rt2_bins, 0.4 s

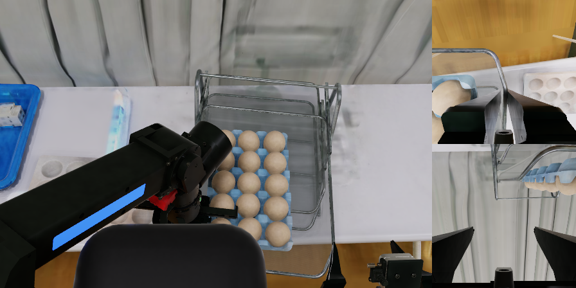R 250 -247 243, 99 2 -12, -2 100 1, 86. L 331 22 167, 14 0 -99, 12 99 1, 8. Camera -7 -5 856, 59 -4 -80, -3 -100 3

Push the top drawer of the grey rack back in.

0 128 128 128 128 128 128 0 138 128 128 127 123 129 255
